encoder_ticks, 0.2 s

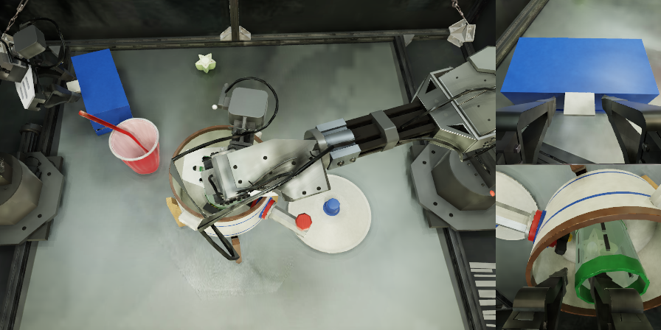R joints 17 28 -31 -26 105 115, -50 -11 206, 45 -7 -89, 17 99 1, 22. L joints 99 -18 63 -62 54 123, 234 360 80, 28 -67 -69, -93 -38 0, 49. Camera -317 -14 778, 44 -1 -90, -3 -100 0
2244,2371,1696,1755,3241,3359,22,3177,1844,2763,1342,2663,3452,49

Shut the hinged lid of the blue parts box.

2243,2373,1666,1751,3266,3346,22,3174,1816,2752,1367,2680,3410,50
